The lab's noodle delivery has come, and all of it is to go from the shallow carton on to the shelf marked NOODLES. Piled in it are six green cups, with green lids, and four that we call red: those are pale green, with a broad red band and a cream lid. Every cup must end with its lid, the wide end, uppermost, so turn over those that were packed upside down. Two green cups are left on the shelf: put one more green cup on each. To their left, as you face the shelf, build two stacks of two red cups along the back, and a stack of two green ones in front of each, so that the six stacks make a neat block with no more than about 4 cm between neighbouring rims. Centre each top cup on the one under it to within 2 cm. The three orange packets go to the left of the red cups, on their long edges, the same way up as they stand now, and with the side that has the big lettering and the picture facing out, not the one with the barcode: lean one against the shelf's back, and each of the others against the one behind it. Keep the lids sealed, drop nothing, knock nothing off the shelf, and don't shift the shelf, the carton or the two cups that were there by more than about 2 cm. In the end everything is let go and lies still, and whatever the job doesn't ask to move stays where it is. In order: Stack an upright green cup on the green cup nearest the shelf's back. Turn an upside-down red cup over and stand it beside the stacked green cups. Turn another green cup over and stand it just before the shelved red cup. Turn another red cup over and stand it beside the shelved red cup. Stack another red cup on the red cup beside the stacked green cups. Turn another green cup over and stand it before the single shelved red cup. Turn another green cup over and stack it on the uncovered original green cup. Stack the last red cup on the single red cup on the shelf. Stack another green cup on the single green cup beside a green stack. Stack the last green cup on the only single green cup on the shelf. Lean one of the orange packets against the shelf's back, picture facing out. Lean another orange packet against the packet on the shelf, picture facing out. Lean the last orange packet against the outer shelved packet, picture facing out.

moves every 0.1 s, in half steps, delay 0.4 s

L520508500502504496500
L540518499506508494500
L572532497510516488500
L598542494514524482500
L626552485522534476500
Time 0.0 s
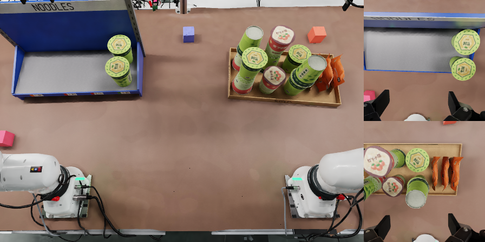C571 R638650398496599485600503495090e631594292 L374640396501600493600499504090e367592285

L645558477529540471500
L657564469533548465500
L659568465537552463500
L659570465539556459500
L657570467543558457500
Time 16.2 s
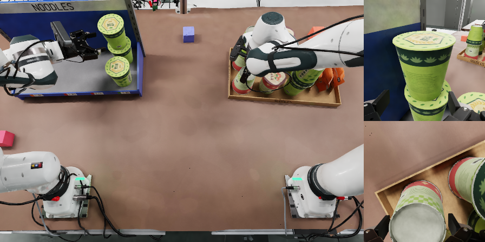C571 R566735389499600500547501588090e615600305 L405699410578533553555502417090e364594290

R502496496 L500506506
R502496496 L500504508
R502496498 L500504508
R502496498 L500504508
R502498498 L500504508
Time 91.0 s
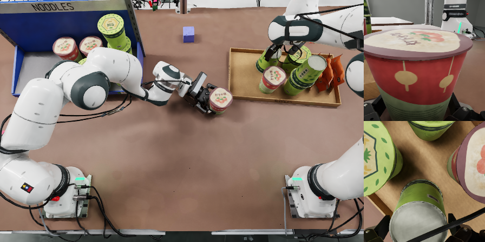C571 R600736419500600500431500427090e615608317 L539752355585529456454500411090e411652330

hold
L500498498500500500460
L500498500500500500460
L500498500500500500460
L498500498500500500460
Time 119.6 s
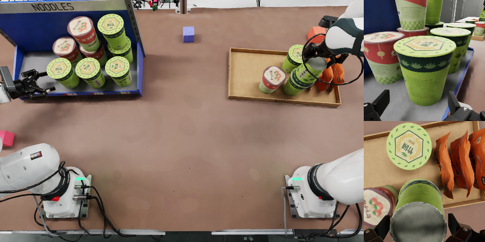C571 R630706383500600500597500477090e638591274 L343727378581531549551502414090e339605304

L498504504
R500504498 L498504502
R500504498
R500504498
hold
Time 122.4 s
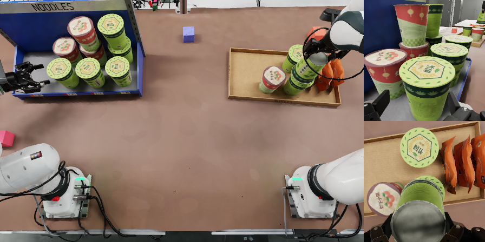C571 R624695382500600503598500481078e640591269 L344713379583530548550502413090e344599295

R334492475527426445490 L629442471474494493500
R338494481529422443490 L641460473458492487500
R342496489529420443490 L649474475446492483500
R344502497529422441490 L655486475434490477500
R344508501527422439490 L659494477429488475500
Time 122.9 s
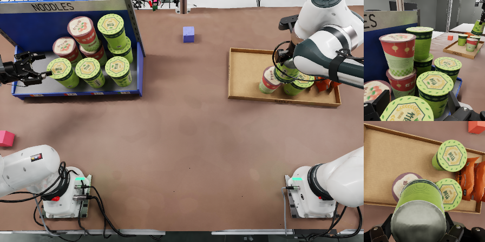C571 R600692378520597515597479509078e637591266 L358694377583530547549500413090e355591275

R340510503527424437490 L658496481421486470500
R336508505527424437490 L656498481417486468500
R330504506529424437490 L656498483413486466500
R324504506529424437490 L654498483411486466500
R320504504529422437490 L656500485411488466500
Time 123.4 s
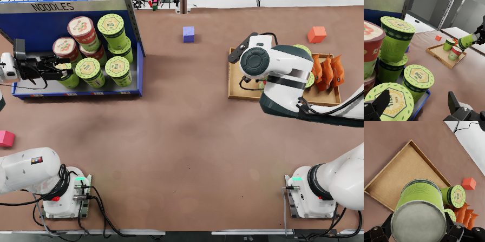C571 R566690370534578553563439549078e629590267 L388689371588536532546459421090e365589262

R316506504527422435490 L656504487411488464500
R310506500529422435490 L656506489413490464500
R306506498529422435490 L656504493415490464500
R302508496529426439490 L646504499425492468500
R304510494527432443490 L636502503435492473500
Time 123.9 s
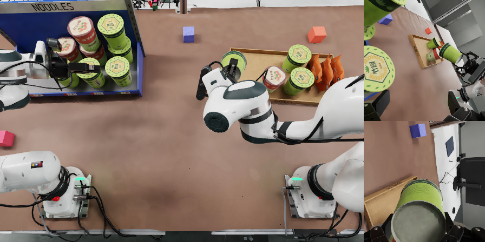C571 R536689366522552582508415552078e615592273 L417688365593532515536415460090e368589263

R320510496525442451490 L620502506446492477500
R334514497521450456490 L606500508454492479500
R356516501517460464490e429542553 L590502510464492483500
R374516503513468470490e437540551 L578502512470492487500
R394516508510476478490 L568504513480492492500
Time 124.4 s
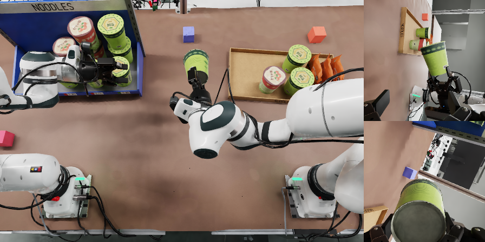C571 R503688362492533594455414526078e602596280 L444688360598520505520402507090e369590272

R410516512508482482490 L560504513488492494500
R436516517506488486490 L544506515494492496500
R454518519504492490490 L528508517496492498500
R468516519502496492490 L516508518496492500500
R476516517502496494490 L512508520496490500500
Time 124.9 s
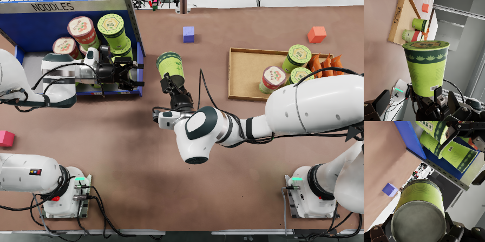C571 R482687358475526593437423505078e594600284 L459688359599513501512404525090e371591279

R478514518 L512506518496490500500
R480516518 L512506516496490500500
R482516516 L510506512498494500500
R486514514 L508504506
R490508506 L504502504
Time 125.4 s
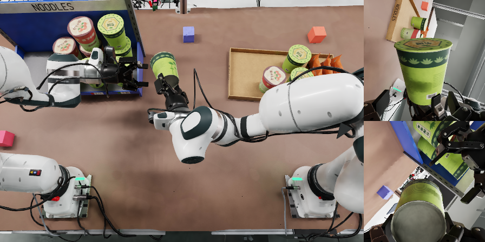C571 R477688359473526593434425501078e591602286 L462688359599512501511404527090e372591280

R494502502
R500496498
R504494496
R506494496
R506494498
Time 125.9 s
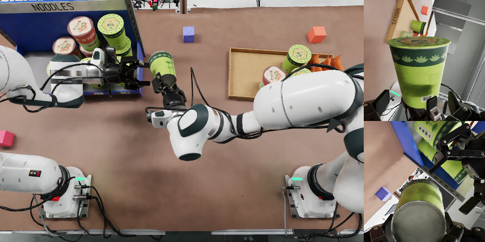C571 R474690361472526592433426501078e589604289 L463689361599512504510405528090e372591281

R506494498
R508494498
R508494498
R506494498
R506494498
R508494498 L516502500498502498500
R506494498 L532506501498506498500
R508496498 L548508501496510496500
R506498498 L554510503496510496500
R506500498 L546512507496508496500
R504500500 L538510507496506496500
L530508507496506498500
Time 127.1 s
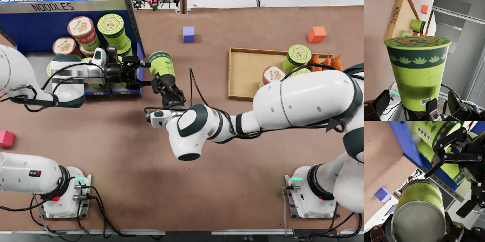C571 R474690361472526592433426500078e589604289 L465689361599511503510405528090e373592282

L526506505
L522504502498504498500
L520506500
L520506500498504498500
L520508500
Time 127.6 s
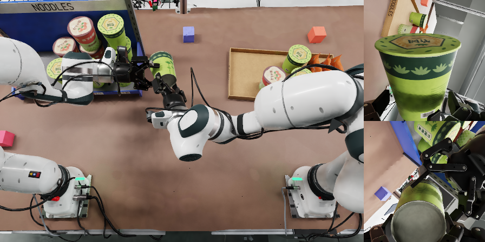C571 R475689361472526592433426500078e589604288 L473690361600509498510405529090e375594289

L516506502
L510506502
L506504502
L504504502
L502502502
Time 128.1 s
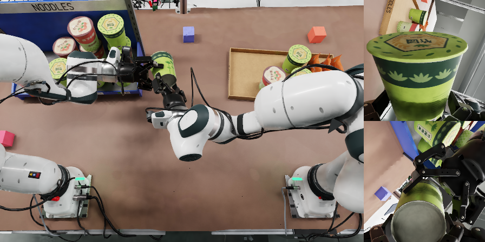C571 R475689361472526592433426500078e589604288 L476691360600508495509405530090e375595291

L502502502
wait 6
L500502500500500500460
L500502500500500500460
L500502500500502500460
R494498498 L498502496500502500460
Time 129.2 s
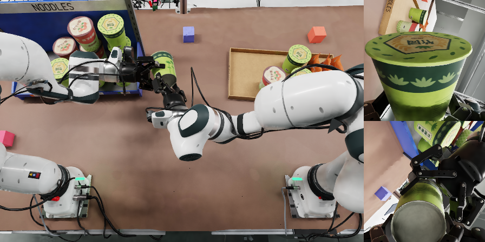C571 R475689361472526593433426500078e589604288 L478691361600508495509405530090e376595293

R494498498 L498502496500502500460
R494498498 L498502496500502500460
R494498498498500500514 L498502496
R494498498498500500512 L498502496
R494498498498500500512 L498502496
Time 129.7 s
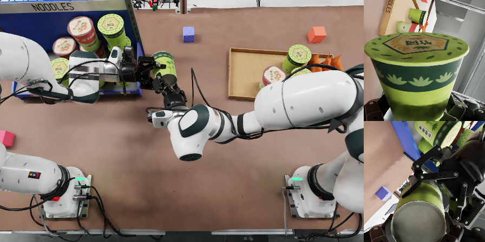C571 R475690361472526593433426500078e589604288 L478691361600508496509405530081e376595293

R496498498498500500509 L498502496
R508500478 L494502514
R513494458 L487504530
R531486431496506504500 L473498547510500500490
R552478409496512510500 L459492561518500502490
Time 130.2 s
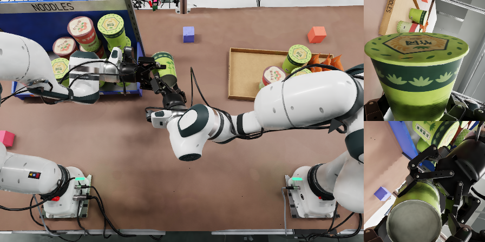C571 R474689361472525593433425500090e589604288 L478692361600508495509405531081e376595293

R588480406492526522500 L437470559538496505490
R620488414487540534500 L423448550554496507490
R643498445485550544500 L401436538578494512490
R655502473485556550500 L385426526594492516490
R664504503485564558500 L368436519606492522490
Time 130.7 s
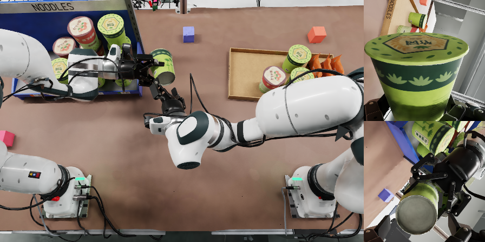C571 R475687352474527593436423505090e591602285 L475692366600509496510404525081e375596295

R672504524487574564500 L358450509613492528490
R669502538493580568500 L352468505617494532490
R667502545497584570500 L354482505617494536490
R659506551501586568500 L360502507611496538490
R655508551505588568500 L366516507605498540490
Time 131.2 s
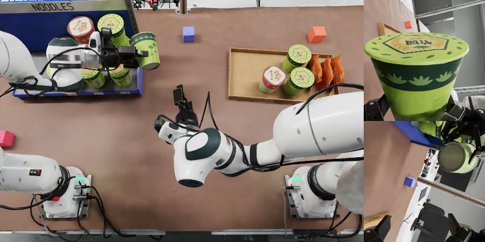C571 R494686342493532594463411528090e597598278 L461686377599513505514403481081e372593289

R649514553511588564500 L382530506591500538490
R643518551515590562500 L396540504581502536490
R635526551519592558500 L420546502563502531490
R627534551523594556500 L438548503551502527490
R619546552527596553500 L460548505538502519490
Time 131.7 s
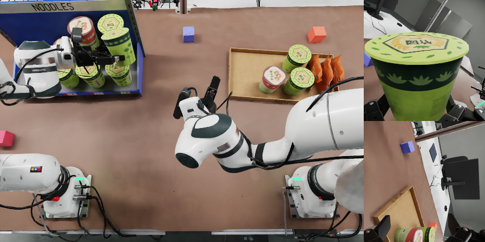C571 R524687351529541587529410533090e603595277 L433686383594525525534453419081e368590276

R611560554529598549500 L474546509528500513490
R601578556533598543500 L484538512516498506490
R593594556535600539500 L490532516508496500490
R585608558539602533500 L494520520504494498490
R581616558539602529500 L496512524504494496490
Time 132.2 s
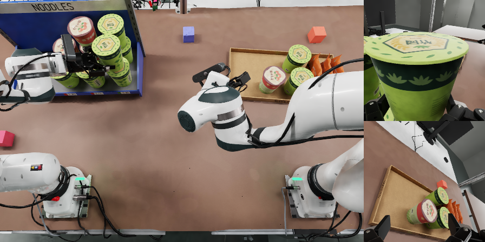C571 R547690360556548568571430491090e604595281 L421696384589531533536494407081e367590277

R575624558544604523500 L494504522502494498490
R571632559544604519500 L494502518502494498490
R569638559546602513500 L492502514502492498490
R569642561546602509500 L492502512502492498490
R565634557540590503500 L492502512500494498490
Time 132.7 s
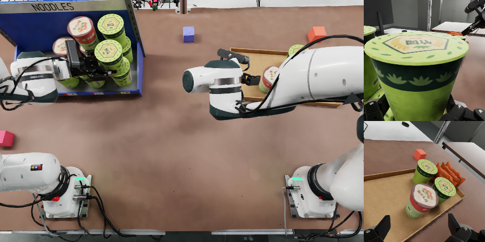C571 R564704372575553539563460433090e598601294 L421703384589531533535499406081e366592283

R559626553534580499500 L492502510500494498490
R555608537526564497500 L492502508
R552592523522554494500 L492502508
R550572505514538494500 L494502504
R550556493508528496500 L494502502
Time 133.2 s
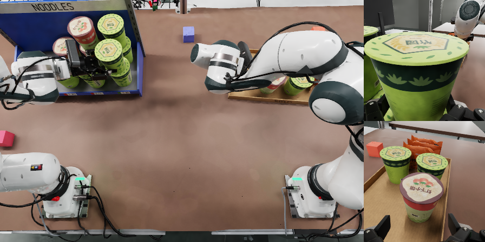C571 R576724383582556510519489402090e590614310 L421703385589530534535499406081e366592284

R536540487504518496500 L496502502
R524528486500512498500e494512504 L496502500
R516522486500510498500e492508502
R512520486498506498500
R512518484498506498500
